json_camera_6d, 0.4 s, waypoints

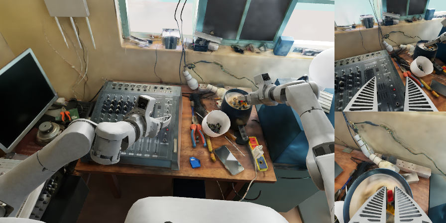R 380 -71 1065, -23 -1 97, 95 -20 22, 18. L -28 14 800, 33 -17 93, 90 34 -25, 69. Camera 888, 3 -66 -75
{"right": {"position": [0.380, -0.071, 1.065], "rotation": [-0.197, -0.979, -0.054, 0.954, -0.204, 0.219], "gripper": 0.018}, "left": {"position": [-0.028, 0.014, 0.800], "rotation": [0.277, -0.923, -0.266, 0.904, 0.345, -0.254], "gripper": 0.069}}

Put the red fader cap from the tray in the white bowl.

{"right": {"position": [0.380, -0.070, 1.065], "rotation": [-0.194, -0.980, -0.053, 0.955, -0.201, 0.219], "gripper": 0.000}, "left": {"position": [-0.028, 0.014, 0.799], "rotation": [0.277, -0.923, -0.266, 0.903, 0.345, -0.255], "gripper": 0.070}}
